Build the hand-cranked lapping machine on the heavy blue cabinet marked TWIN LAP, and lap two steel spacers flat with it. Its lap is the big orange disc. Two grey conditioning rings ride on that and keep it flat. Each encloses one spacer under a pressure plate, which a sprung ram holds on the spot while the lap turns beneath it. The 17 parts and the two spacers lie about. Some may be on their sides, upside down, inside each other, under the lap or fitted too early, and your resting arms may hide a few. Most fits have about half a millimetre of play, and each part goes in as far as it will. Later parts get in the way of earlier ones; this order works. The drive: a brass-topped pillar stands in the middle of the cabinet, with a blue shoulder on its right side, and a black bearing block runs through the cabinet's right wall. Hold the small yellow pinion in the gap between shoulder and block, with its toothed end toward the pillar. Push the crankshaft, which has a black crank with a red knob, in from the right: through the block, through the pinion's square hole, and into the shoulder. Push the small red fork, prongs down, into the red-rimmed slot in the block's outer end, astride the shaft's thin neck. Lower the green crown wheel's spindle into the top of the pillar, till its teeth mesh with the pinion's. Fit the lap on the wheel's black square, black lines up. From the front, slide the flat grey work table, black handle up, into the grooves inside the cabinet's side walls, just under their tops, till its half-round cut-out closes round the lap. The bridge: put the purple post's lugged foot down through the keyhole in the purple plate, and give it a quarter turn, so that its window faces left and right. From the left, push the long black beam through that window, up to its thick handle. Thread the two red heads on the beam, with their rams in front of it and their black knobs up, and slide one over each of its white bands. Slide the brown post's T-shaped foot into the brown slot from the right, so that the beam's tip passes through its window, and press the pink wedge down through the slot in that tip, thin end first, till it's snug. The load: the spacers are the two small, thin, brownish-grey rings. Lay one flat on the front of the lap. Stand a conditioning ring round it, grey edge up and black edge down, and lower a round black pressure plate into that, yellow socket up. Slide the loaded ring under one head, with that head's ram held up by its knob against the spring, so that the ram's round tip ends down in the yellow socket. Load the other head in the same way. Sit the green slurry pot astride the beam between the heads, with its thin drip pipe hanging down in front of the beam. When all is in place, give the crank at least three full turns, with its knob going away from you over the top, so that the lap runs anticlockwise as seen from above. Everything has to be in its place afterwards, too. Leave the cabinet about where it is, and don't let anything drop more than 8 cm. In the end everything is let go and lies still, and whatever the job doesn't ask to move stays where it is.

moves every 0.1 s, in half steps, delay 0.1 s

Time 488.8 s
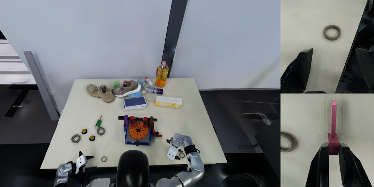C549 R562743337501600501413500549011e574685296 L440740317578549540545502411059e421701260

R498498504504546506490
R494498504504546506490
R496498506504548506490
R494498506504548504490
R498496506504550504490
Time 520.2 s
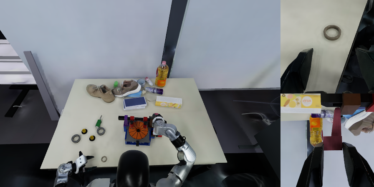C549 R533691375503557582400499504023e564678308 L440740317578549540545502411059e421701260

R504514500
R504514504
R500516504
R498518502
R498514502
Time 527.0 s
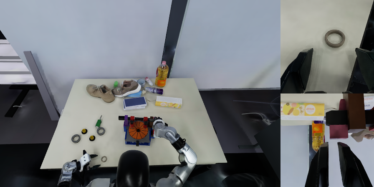C549 R535697373504559581400500505015e566681306 L445743320578547540546500411059e422704262

R513460463501502510517 L533520512
R512470469501508518516 L525516508
R510482473500512526508 L519512507
R507494481498516534505 L512506503
R505496488497518540500 L508502501
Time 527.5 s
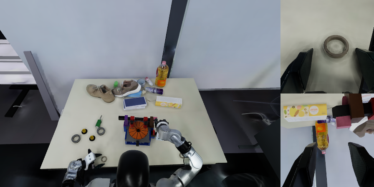C549 R539693366503561580401491510041e570679301 L450747322578548540546499411059e423706264

R505500492497520542500 L506500500500502498460
R508500493497522544500 L504500500500502498460
R510500493497524544500 L504500502500502500460
R508498493497524544500 L504500502502502500467
R508498493497522544500 L502496502500502500468
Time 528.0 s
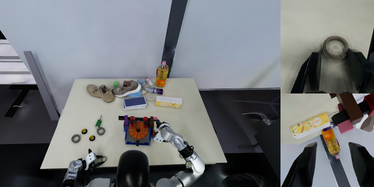C549 R540696364496565576411464527042e573683297 L451747323579548539546498411034e423706264

R508498493497522544500 L502490500500502500468
R510498493499522544500 L502476502
R508498493499524542500 L504462502
R510496495499524542500 L504454504
R508496495497522542500 L504452506
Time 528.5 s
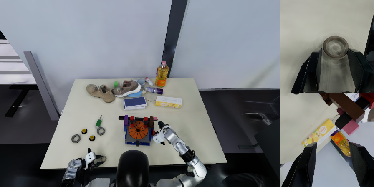C549 R542700362489566574432441543042e575687293 L451743322579549538545498411034e422704263

R510500495497522544500 L504460506
R510500493497522544500 L502468506
R510498493497524542500 L502482506
R508496495499522542500 L502488504
R508498495499524542500 L502494502
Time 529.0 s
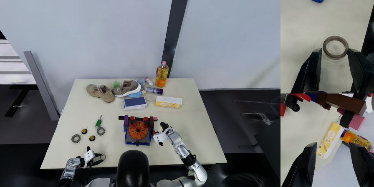C549 R543703360481565573461427555042e576691289 L451738322579548538545498411034e420700262

R510500495497524542500 L502494502
R510500493497522542500 L502496504
R510500493497522542500 L502496504
R510500493497522542500 L502496502
R510500495497522542500 L502496502
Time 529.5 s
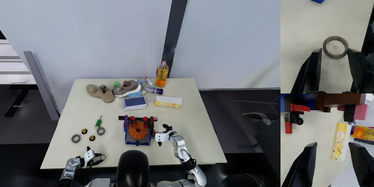C549 R545706358473562574495423563042e576696286 L451737322579548539545498411034e420700262

R512502495497524540500e489538489 L502496502
R512502493497524540500e487538491 L502496502
R512504493497522538500 L502496502
R518502493497524538500 L502496502
R512504493495522540500 L502496502
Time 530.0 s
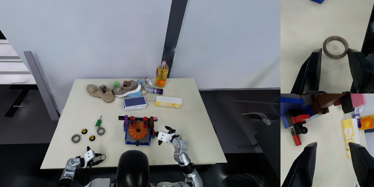C549 R546709357468557576526428564042e574704284 L451737322579548538545498411034e420700262

R513504491495522540500 L500496502
R511506491495522538500
R511508491495522538500
R511508491495522538500
R511510491495522538500
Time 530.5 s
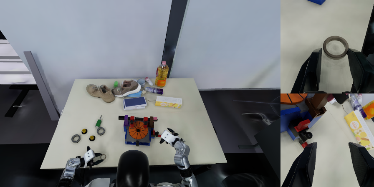C549 R548711355464549579559446560042e570712281 L451737323579548539545498411034e420700262

R511508491495520538500
R509508491495520538500
R509510489493520541500
R509512489493520539500
R505508492496514524500
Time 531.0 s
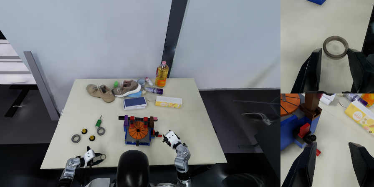C549 R550714353463541583582471550042e564718280 L451737323579548539545498411034e420700262

R506508494496512522500
R503508492496512526500
R501508492496510524500
R503506492496510522500
R501506492496510522500
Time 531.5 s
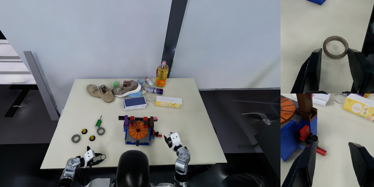C549 R552716352465537586590489542042e560722279 L451737323579548539545498411034e420700262

R500506494495510520500
R498504494497506514500
R496500496498502506500
R494498498
R492498499
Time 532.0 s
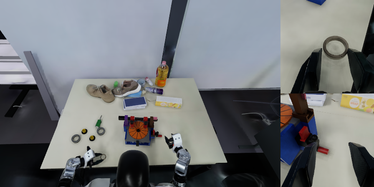C549 R553717351467535588594502534042e557723279 L451737323579548539545498411034e420700262

R492496499
R492496499
R492498499
R490498499
R490496499
R490496499
R490498499
R490498499
R490498499
R490498499
R490498501 L508492499
R490498499 L516482499
R492498499 L536464499
R492498501 L550452500500502500490
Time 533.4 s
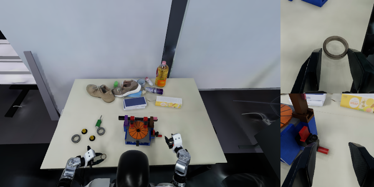C549 R553717351467535588594503534042e557724279 L452735323579548539545499411034e420698263

R494498500 L571440511500506500490
R494498500 L584436520
R494498498 L584446526496506498490
R494498500 L578458528494504498490
R494498500 L566474527492502499490
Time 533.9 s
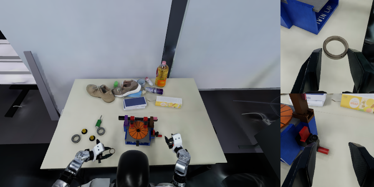C549 R553717351467535588594503534042e557724279 L467722328580548537541501409034e417692269

R494498500 L564484527492500501490
R494498500 L564488529492502501490
R494498500 L562494530490502501490
R494498500 L558502532488502501490
R494498500 L557508538486500503490
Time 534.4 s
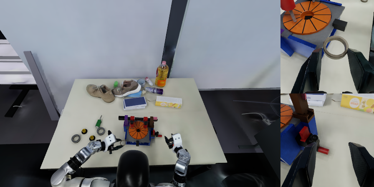C549 R553717351467535588594502535042e557724279 L482714336581546535538502407034e418689285

R496498498 L551512540488500505490
R498500498 L547522545488500507490
L542520549492500507490
L536518550496498506490
L525520544498498506490
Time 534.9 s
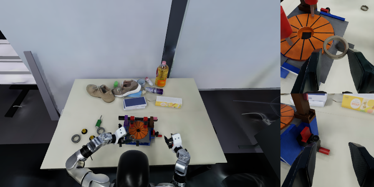C549 R552717351466535587594502535042e557723280 L496714345583548529535496406034e427695303

L521518537
L514516533
L514510527
L509504519
L509504515
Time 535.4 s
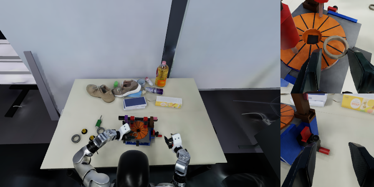C549 R552717351466535587593502535042e557723279 L500718352582550528536494407034e432698309

L509504513
L511504513
L509502513
L507502510
L505504508
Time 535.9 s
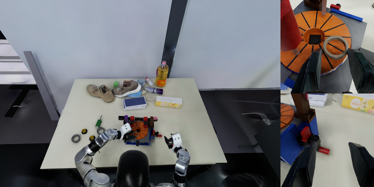C549 R552717351466535587593502535042e557723279 L501720353581551529536494407034e434699309

L504500506
L504498504
L504496504
L504496504
L504496504
L504496504
L504496504
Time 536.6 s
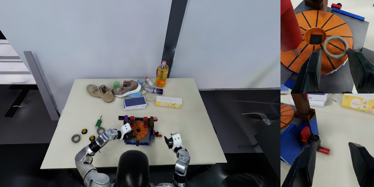C549 R552717351466535587593502535042e557723279 L501721354581551529536495407034e434699309

L504496504
L502496502
L502496502
hold
hold
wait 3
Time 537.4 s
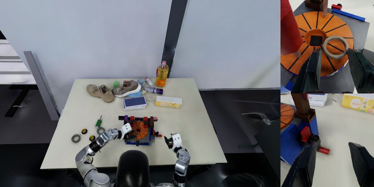C549 R552717351466535587593502535042e557723279 L502721354581551529536496407034e435699310

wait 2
L502502498500502500490
L504502498502504500490
L506502498
L506504498504504498490
L504504498
L502504498
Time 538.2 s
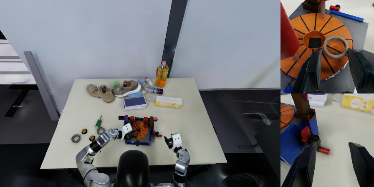C549 R552717351466535587593502535042e557723279 L503721354582549528534498406034e435700310

L500510498
L500514498
L500516498
L498516498
L498514498
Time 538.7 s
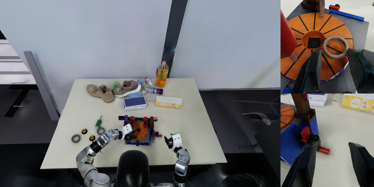C549 R552717351466535587593502535042e557723279 L503722354583549528533499406034e435700310

L498510498
L500508498
L500506498
L500506498
L498506498
L498504498
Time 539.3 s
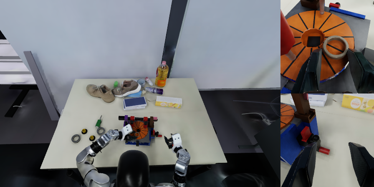C549 R552717351466535587593502535042e557723279 L503723354583549528533499406034e435701309

hold
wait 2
L500502498498500502514
L498502498498500500511
L500502498498500500509
hold
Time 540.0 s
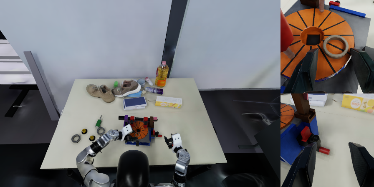C549 R552717351466535587593502535042e557723279 L503724354582549528533498406044e435701309

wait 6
L492496499
L486492495
L469480490
L459472483
L457470483
L469472482
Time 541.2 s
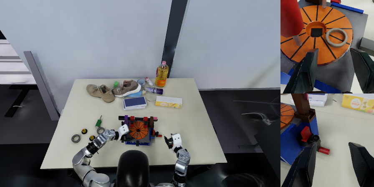C549 R552717351466535587593502535042e557723279 L497721352582550528534498406044e431699306

L475478486500498500500
L477482488500494500500
L465486484498486502500
L451488481496478502500
L437490482494470504505
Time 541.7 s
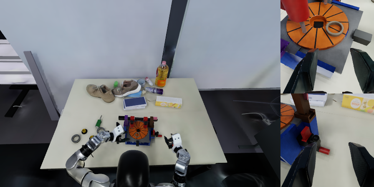C549 R552717351466535587593502535042e557723279 L489718349579552532539497408044e426695301

L427492487492466507505
L451490493496476504500
L450496502498476502507
L438506508496470504507
L445506510496474504500
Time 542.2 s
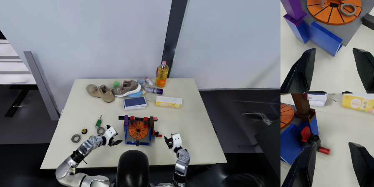C549 R552717351466535587593502535042e557723279 L475719347568557545558495419053e420690291

L447506512498474504508
L435514517496470504508
L441512516496474504505
L439510520498472504509
L431518521496468506508e497484486
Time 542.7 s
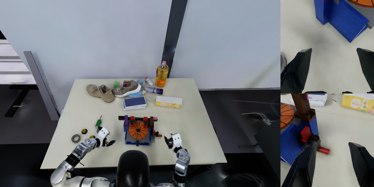C549 R552717351466535587593502535042e557723279 L463722349556562555573494432064e418687286

L437518517494472506505e497484488
L439520522496472506506
L433532523492470507506
L437532521492472507500
L437538523492474507500
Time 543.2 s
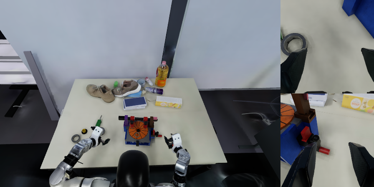C549 R552717351466535587593502535042e557723279 L452726353543565563584495447075e418686284

L442538526494476506500
L442540526495476508500
L455530517495482508500
L463528513495486508500
L469522512496488506500
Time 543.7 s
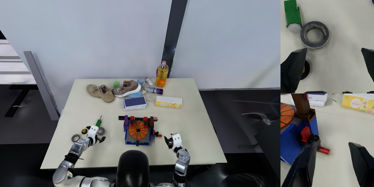C549 R552717351466535587593502535042e557723279 L442733358530569566592496462076e419691287

L469522512496490506500
L473520510496490506500
L475516510498492506500
L480514505498494504500
L478512508498494504500
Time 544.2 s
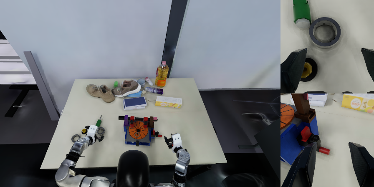C549 R552717351466535587593502535042e557723279 L439737360525571566595496468076e420693289

L483510509500494504500
L483510509500494504500
L484508505498496504500
L486504503
L490502501
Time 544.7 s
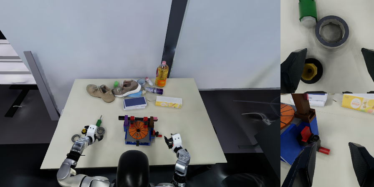C549 R552717351466535587593502535042e557723279 L436739362522571566596497471076e420695290

L492502499
L492500501
L492500501
L492500501
L494500498
L494500498
L494500498
L494500500
L494500498
L494500500
L494500500
L496504504502500504500
L497506508
L499512520504500502500
L498516528506500502500
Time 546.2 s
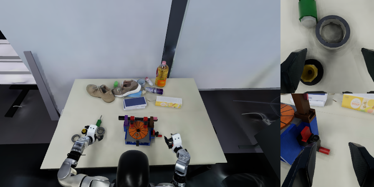C549 R552717351466535587593502535042e557723279 L436740362522572566596497471076e421695291

L500520532506500504500
L498524528504500506500
L498522526
L497522520
L495516514
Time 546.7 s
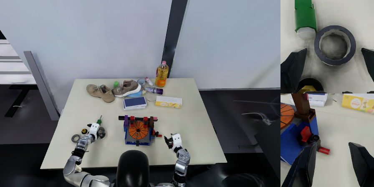C549 R552717351466535587593502535042e557723279 L438744369522569569595499470076e424700296

L495510510
L494506506
L496502502
L496500502500500502460
L498498502500500500460
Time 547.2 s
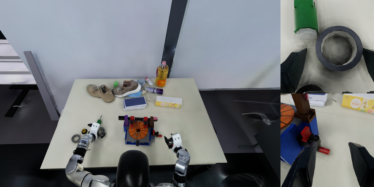C549 R552717351466535587593502535042e557723279 L438746371521569569596499471069e426701298

L498498502500500502460
L498498500500500502460
L498498500500500502460
L498498500500500502460
hold
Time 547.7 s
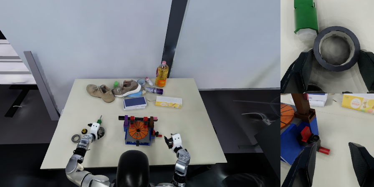C549 R552717351466535587593502535042e557723279 L438746371521569569596499471056e426701298

hold
L498494500
L498488500
L500474502
L500460504
L502450506
L502452504
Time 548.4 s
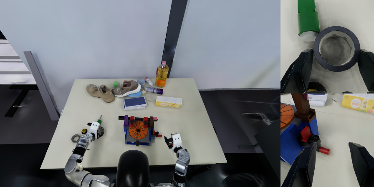C549 R552717351466535587593502535042e557723279 L437743371521570568596500471056e425699298

L502462502
L500470502
L500482502
L500486504
L500490504
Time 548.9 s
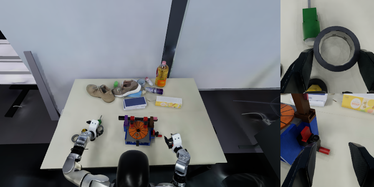C549 R552717351466535587593502535042e557723279 L438738370521571568596500471056e424696298

L500490504
L500490504
L498490504
L498490504
L498490504
L498492504
L498492504
L500492504
L500492504
L500494504
L500494502
L500494502
L500494502
L498496502
L498496502
L498496502
L498496502
L498496502
L498496502
L498496502
L508490497502504500490
L518484493502508500490
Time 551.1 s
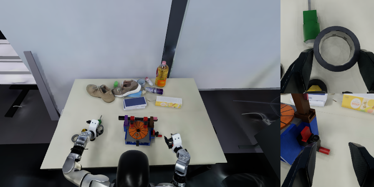C549 R552717351466535587593502535042e557723279 L438737371521570568596500471056e424695298

L541472479500518500490
L556466466498524500490
L565462461496526500490
L569462461496528498490
L567464461496526498490
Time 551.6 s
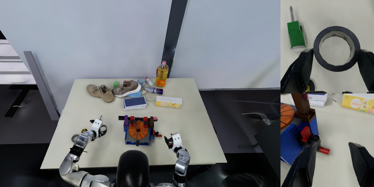C549 R552717351466535587593502535042e557723279 L447729366530570565590501457056e422692296

L570464463498526500490
L574468465498526500490
L570474467498524500490
L570480467498524500490
L578484468496524498490
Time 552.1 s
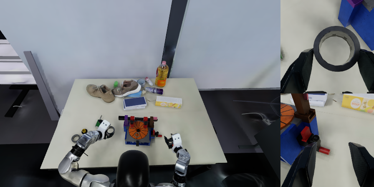C549 R552717351466535587593502535042e557723279 L461721359542570558581501441056e422689298

L578488470496524498490
L576496470494522500490
L576500472494520502490
L570500475496516502490
L569506481496512502490
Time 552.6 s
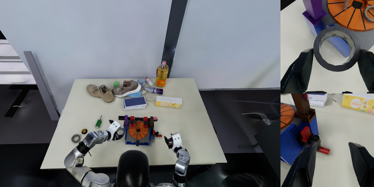C549 R552717351466535587593502535042e557723279 L479717354551570550569500428056e427690305

L573508483496510502490
L557506490496508500490
L548510495494504500490
L544512501
L544510499
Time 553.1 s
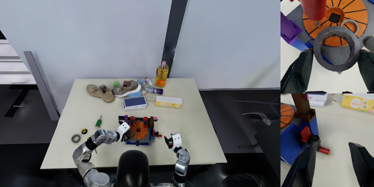C549 R552717351466535587593502535042e557723279 L492717352554570546565501424056e434692312

L536512499
L530510502
L530508502
L524506502
L522506500
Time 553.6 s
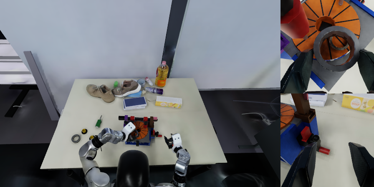C549 R552717351466535587593502535042e557723279 L499718353554571546565500424056e440693316

L520506501
L522506500
L516504501
L514502501
L514502501
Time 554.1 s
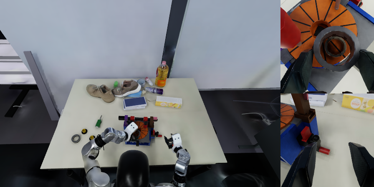C549 R552717351466535587593502535042e557723279 L502719353554571545565500424056e442694317

L512502499
L508502499
L506502500
L506502498
L506502500
L506500498
L506502498
L506500498
L506500498
L506502498
L506502498
L506500498
L506502498
L508504499
L508506501502502500490
L508508503
